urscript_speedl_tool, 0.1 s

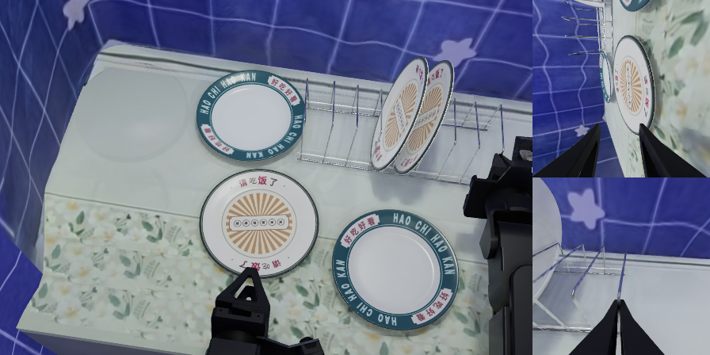R 335 725 414, 16 37 91, 99 -6 -15, 2. L -22 749 238, 15 33 93, -4 94 -33, 38. Camera 811, 0 88 47, 100 0 0

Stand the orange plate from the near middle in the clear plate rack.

speedl(in_tool([0.000, 0.000, 0.000, 0.00, 0.00, 0.00]), a=5) # right
rq_move(255) # right
speedl(in_tool([0.002, 0.006, -0.002, 0.00, 0.00, 0.00]), a=5) # left
rq_move(158) # left
